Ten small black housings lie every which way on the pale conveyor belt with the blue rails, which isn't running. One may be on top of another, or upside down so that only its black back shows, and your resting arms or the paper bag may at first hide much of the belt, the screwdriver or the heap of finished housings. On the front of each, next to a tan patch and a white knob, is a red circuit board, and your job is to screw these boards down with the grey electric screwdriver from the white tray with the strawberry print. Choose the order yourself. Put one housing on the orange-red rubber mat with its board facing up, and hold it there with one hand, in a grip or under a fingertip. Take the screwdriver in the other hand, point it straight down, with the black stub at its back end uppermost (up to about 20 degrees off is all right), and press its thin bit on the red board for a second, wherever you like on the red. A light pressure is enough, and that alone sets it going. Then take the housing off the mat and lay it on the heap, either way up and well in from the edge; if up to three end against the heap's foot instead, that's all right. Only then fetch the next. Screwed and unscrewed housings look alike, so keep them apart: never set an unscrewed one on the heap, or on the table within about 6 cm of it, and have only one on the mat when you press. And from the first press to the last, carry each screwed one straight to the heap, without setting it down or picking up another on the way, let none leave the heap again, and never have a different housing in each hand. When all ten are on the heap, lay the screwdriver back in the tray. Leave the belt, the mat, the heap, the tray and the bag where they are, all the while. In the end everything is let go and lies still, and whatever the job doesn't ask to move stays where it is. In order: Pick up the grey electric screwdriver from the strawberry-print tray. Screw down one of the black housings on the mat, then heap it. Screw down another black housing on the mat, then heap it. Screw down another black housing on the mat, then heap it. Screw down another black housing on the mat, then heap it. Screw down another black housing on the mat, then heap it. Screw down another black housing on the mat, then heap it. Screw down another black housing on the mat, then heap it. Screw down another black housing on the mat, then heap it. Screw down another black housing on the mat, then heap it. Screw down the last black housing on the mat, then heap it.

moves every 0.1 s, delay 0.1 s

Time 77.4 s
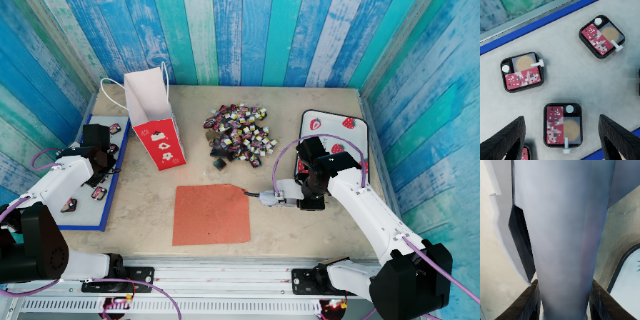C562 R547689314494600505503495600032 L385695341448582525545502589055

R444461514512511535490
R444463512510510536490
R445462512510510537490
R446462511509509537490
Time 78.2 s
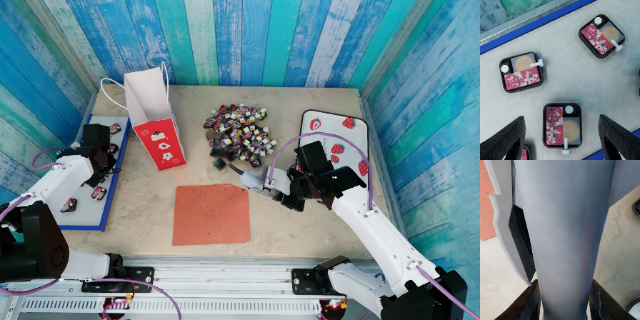C562 R527682317454586521529492595032 L385695341448582524545502589055

R455447513513505541490
R457444512514505541490
R461442511514504541490
R464438510515504541490
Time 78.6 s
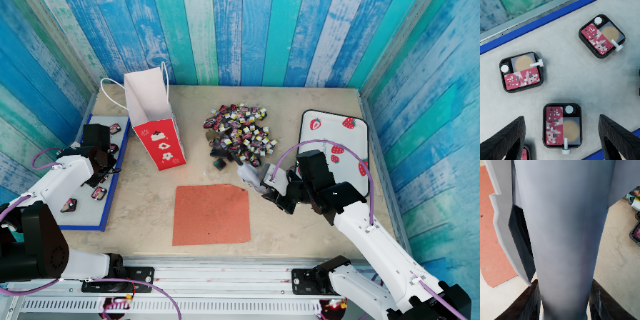C562 R519680318437572530541498591032 L385695341448582524545502589055

R468435510516504542490
R471432508517504542490
R475431506517502539490 L500507503
R478429505517500535490 L500514504
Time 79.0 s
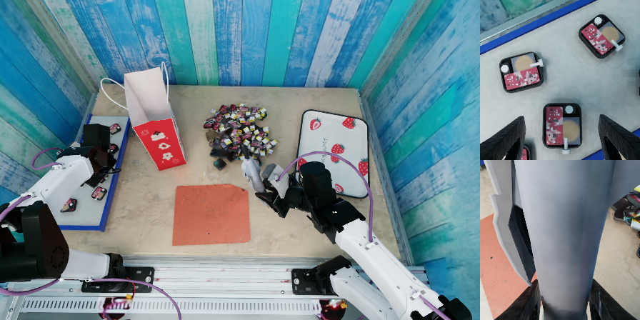C562 R515678318426554540552509585032 L385695341448582524545502589055

R481429505518499532490 L499518505
R484433503518498527490 L499516505
R486438500517497525490 L500515502
R488441498517497524490 L500515499
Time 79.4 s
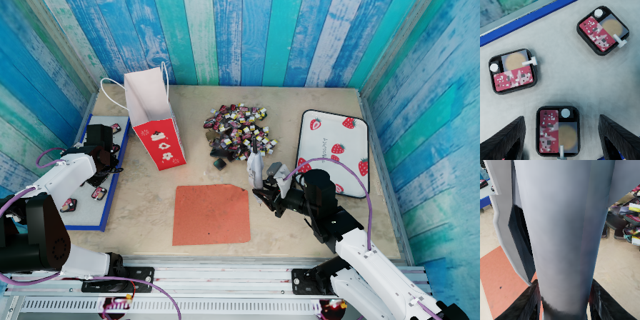C562 R513674320421540546556517581032 L384699342448583523545503589055

R490443497517497523490 L500517495
R490443497517496520490 L500514495
R490442497518496518490 L501514495
R489442497518495517490 L501514496
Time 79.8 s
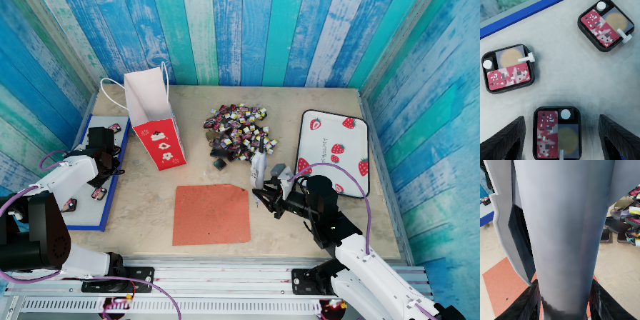C562 R513674319419533549557524578032 L384701342448582523545503589055

R490445495518495517490 L501516494
R491447496518495515490 L501514495
R491447496518495514490 L500510496
R491446497519495513490 L500509496
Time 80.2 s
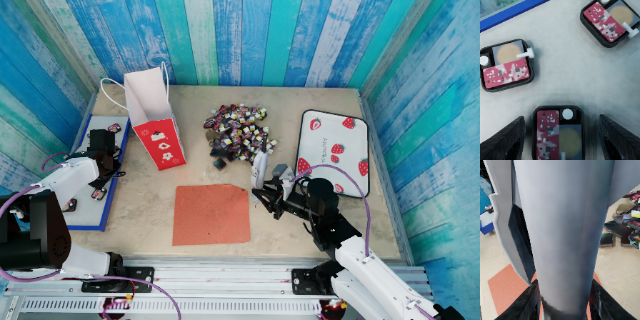C562 R513673319418529550557527578032 L384703342448582524545503589055

R491446497519494512490 L500508495
R492448498519495511490 L501509495
R492449498519495511490 L501509495
R492449498519495511490 L500509495
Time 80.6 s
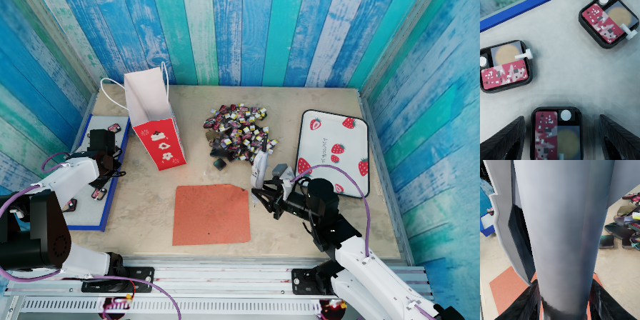C562 R513672319418528550557528578032 L384703342448582524545502589055

R492449498519495511490 L500509494
R492449498519495511490 L500509494
R492449497518495511490 L501508495
R493452498518495510490 L501508494
R493455498516495510490 L500508494
R493457499516495509490 L500508494
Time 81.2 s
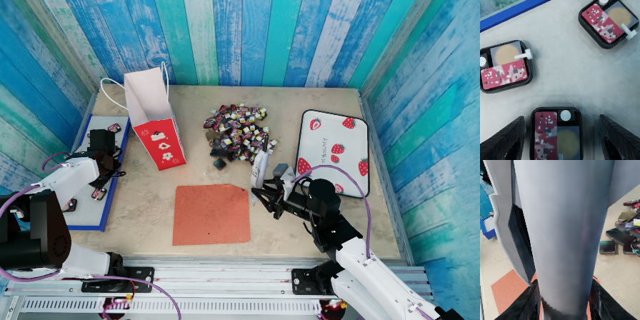C562 R512670319417526550555526579032 L384703342448582524545502589055

R494457499516496509490 L500508494
R494458500516496509490 L501508494
R494458500515496509490 L501508494
R494458500515496509490 L500508494
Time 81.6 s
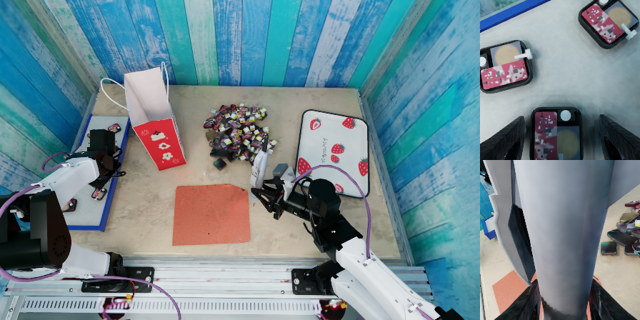C562 R512670318417525549555526579032 L384703342448582524545502589055

R494459500515496509490 L500508494
R495459500515497509490 L500508494
R495459500515497508490 L501508494
R495459500515497508490 L501508494
R495459500515497508490 L501508494
R495459500515497508490 L500508494
R495459500515497508490 L500508494
R495459500515497508490 L501508494
R495461500515497508490 L501508493
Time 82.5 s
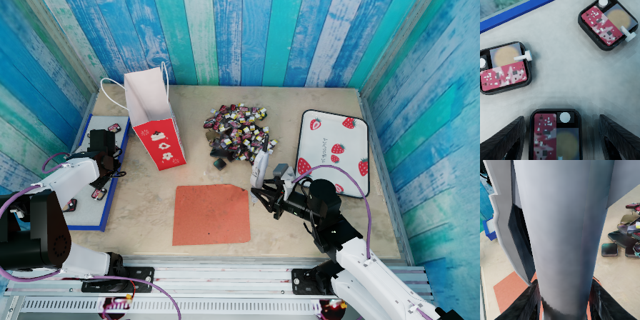C562 R512669318416524549554526580032 L384703342448582525545502589055

R495465501513497507490 L501508493
R496472502510498506490 L501508493
R497476502508499505490 L502508493
R497478503508499504490 L502508493
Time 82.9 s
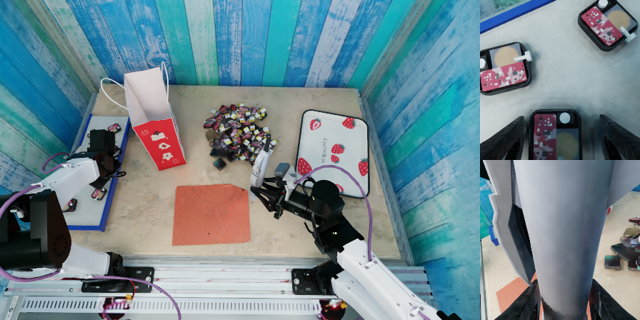C562 R511665318415518549552523582032 L384703343447581525545501590055

R498479503508499504490 L502508493
R498479503507499504490 L502508493
R498480503507500504490 L502508492
R498480504507500503490 L503508492
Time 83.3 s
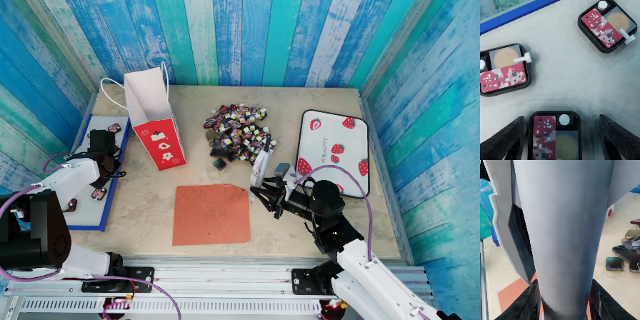C562 R511665317414518548551523583032 L384703343447581525544501590055

R498480504507500503490 L503508493
R498480504507500503490 L503508492497501499495
R498480504507500503490 L502508492497500499495
R498481504507500503490 L502508492497500499495
R499483503506500503490 L503508492497501498495
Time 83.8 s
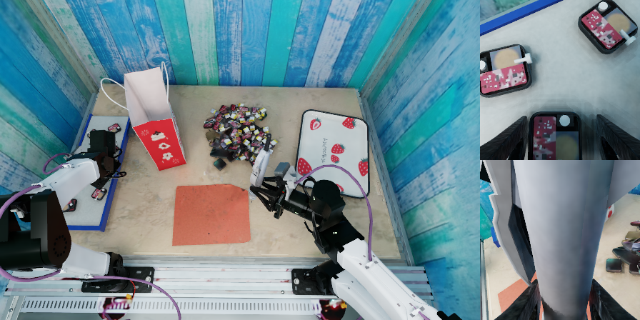C562 R511663318414516548551522583032 L384703343447581525544501590050

R499489502504500502490 L503508492497501498495
R500494502503500501490 L503508492497501498495
R500495502 L503508493497501498495
R500495501 L504508493497501498495
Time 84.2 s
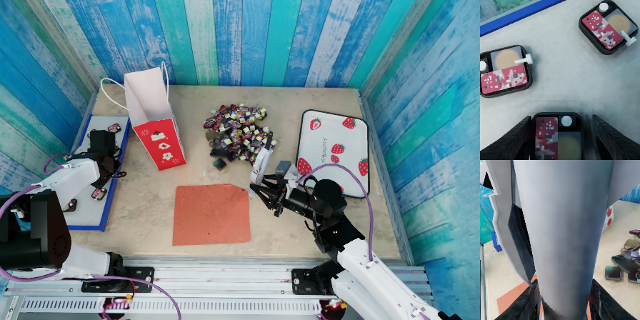C562 R511661318414514549550521584032 L383703343446580525544501590044

R500495501 L504508493497501498495
R500495502 L504508493497501497495
R500495502 L504508493497501497495
R500495502 L504508493497501497495
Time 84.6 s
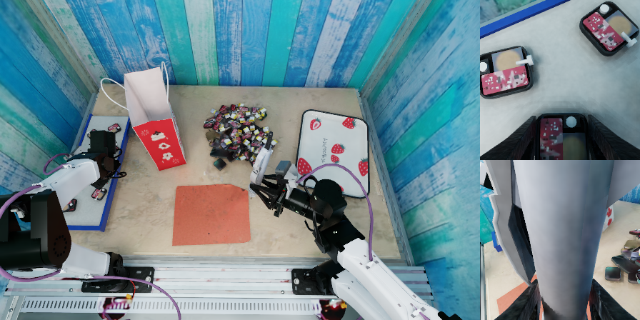C562 R511661318414514548550521584032 L383703343446580526544501590038

R500495502 L505508493497501497495
R500495502 L505508493497501497495
R500496502 L505508493497501497509
R500497501 L506494486493501497500
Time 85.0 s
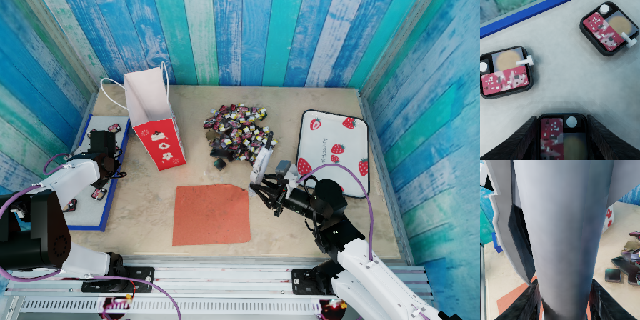C562 R511660318414513549550520584032 L383703343446580526544501590037

L507481480488501496500
L507477479487501496500
L508463486492502498500
L508451496500503499500
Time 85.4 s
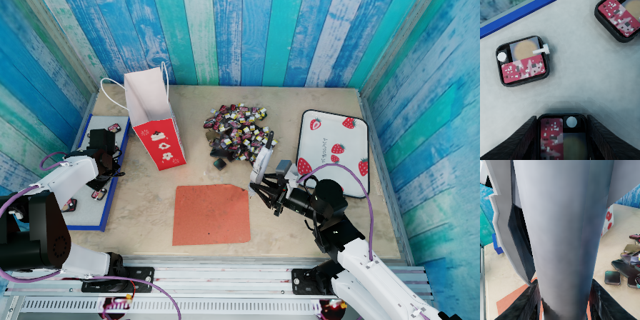C562 R510659318413512549550519584032 L384702338447583517544510589037

L508441502504504500500
L507450504505503500500
L519461502508509500500
L531472498510516501500
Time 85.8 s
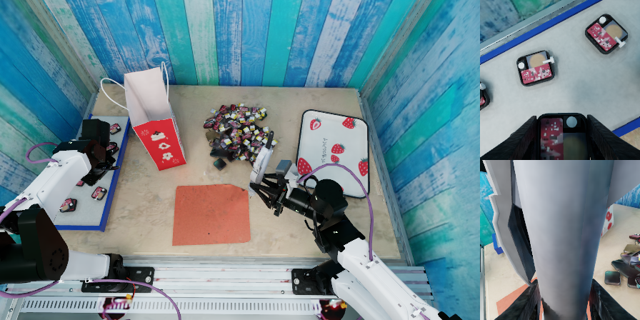C562 R510659318413512549550519584032 L386690338448583519546508588037

L542476497513521501500
L545481496514524501500
L544486499514524500500
L544489500515525499500
